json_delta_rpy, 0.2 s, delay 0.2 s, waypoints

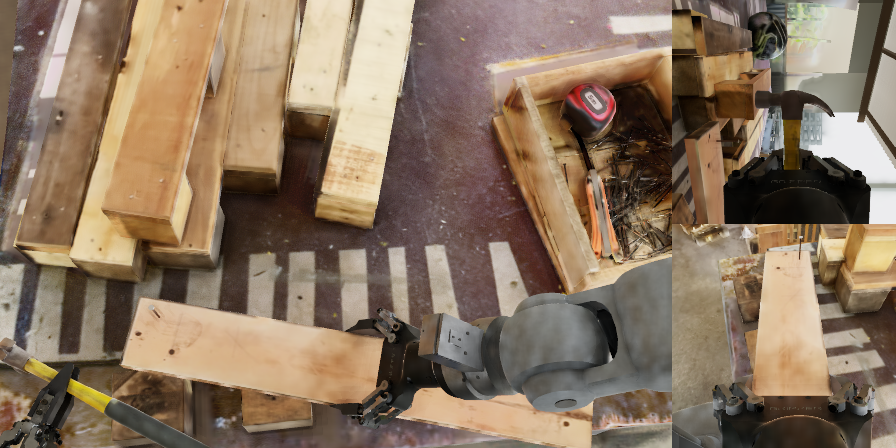R 276 20 113, 18 64 -75, 96 -28 0, 87. L 267 293 259, 91 -42 -3, 3 -1 100, 18. Camera 98 44 979, 39 -4 -92, -10 -99 0

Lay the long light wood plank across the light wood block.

{"right": {"position": {"x": -6.3, "y": 86.1, "z": -15.0}, "rotation": {"roll": 0.6, "pitch": -0.3, "yaw": 13.8}, "grip": 0.45}, "left": {"position": {"x": -2.2, "y": -1.8, "z": 0.0}, "rotation": {"roll": 0.1, "pitch": 0.0, "yaw": 0.1}, "grip": 0.00}}
